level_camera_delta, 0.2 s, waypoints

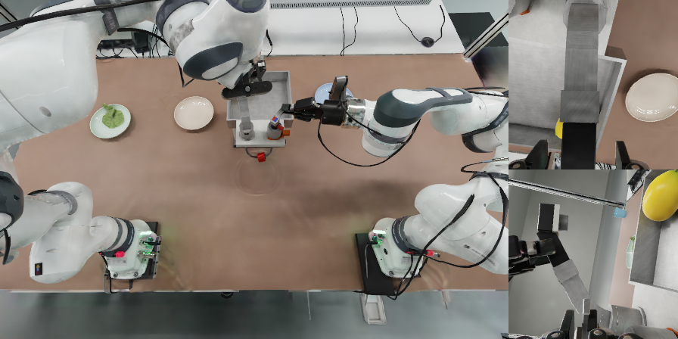R 95 572 418, -98 12 18, 16 96 21, 13. L -52 519 483, -9 92 38, -98 -1 -21, 58. Camera 937, -1 94 35, 100 1 0

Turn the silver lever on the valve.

R502503502495500504501 L503490498500500501499
